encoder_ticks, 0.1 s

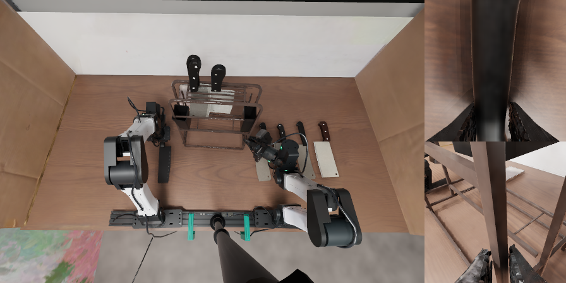R joints 3 79 15 44 -44 -14, 313 -121 138, 65 72 -26, 74 -67 0, 12. L joints 2 110 66 -37 1 0, 367 270 18, 16 0 -99, 4 -100 0, 26. Camera -8 39 895, 38 -1 -93, 0 -100 1
2088,2945,2222,2546,1550,1893,12,2070,3299,2797,1630,2062,2046,26

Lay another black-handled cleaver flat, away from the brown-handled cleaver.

2088,2945,2222,2546,1550,1893,0,2070,3304,2795,1635,2062,2046,41
